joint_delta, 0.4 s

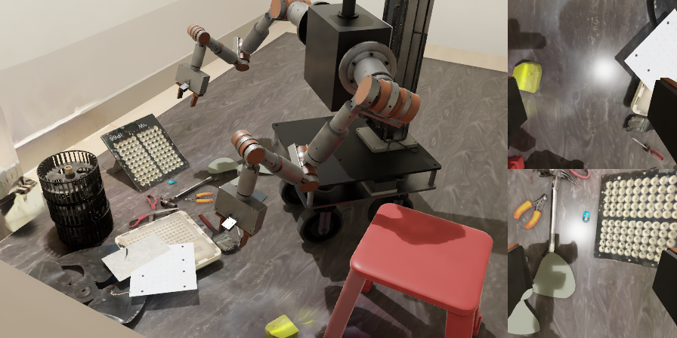R joints -79 52 103 -120 41 114 -18, 585 -445 421, 32 1 -95, 60 -78 19, 72. L joints -114 -108 74 -118 24 121 -26, 569 440 400, 23 -1 -97, 62 -77 16, 72. Torso joints 77. Base. Camera 775 1515 1386, -20 -80 -56, -97 24 0

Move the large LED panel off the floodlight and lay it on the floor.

B518510490
